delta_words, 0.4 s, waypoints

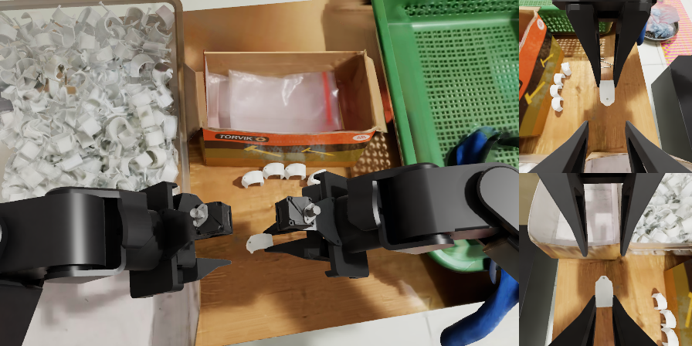R 73 583 107, -72 69 -6, -9 0 100, 15. L 10 577 100, 74 67 8, 11 1 -99, 37. Camera 709, 9 95 30, 100 -9 0

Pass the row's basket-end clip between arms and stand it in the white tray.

R right 0 close 14 L right 28 down 1 away 3 ccw 2 open 1
